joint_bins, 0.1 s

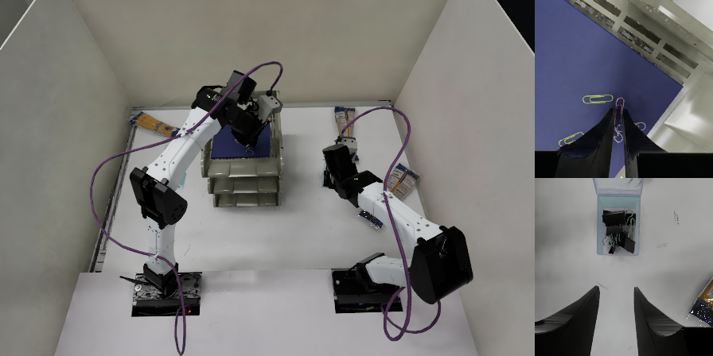R joints 25 72 47 -25 25 25, 308 -228 141, 71 -13 -69, -17 -99 1, 29. L joints -34 116 127 -70 12 21, 378 31 249, 29 -46 -84, -84 -54 0, 7. Camera -169 -6 968, 50 0 -86, -2 -100 -1

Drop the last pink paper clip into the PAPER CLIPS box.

128 128 128 128 128 128 86 128 129 131 126 128 128 7
